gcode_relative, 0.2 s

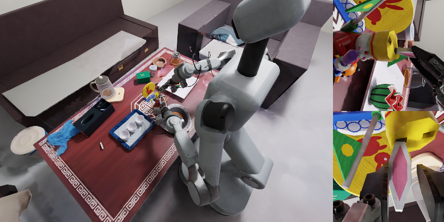R 493 -21 190, 60 29 -74, -14 95 26, 27. L 414 65 198, 79 -49 -36, 28 -23 93, 99. Camera -49 535 1035, 36 -43 -83, -76 -65 0

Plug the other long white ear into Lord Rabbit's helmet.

T1 G91 G1 X-7.0 Y-3.4 Z8.3 A0.0 B0.0 C0.0 S33.5
T2 G91 G1 X6.6 Y27.7 Z-7.9 A4.4 B-0.3 C-2.4 S100.3
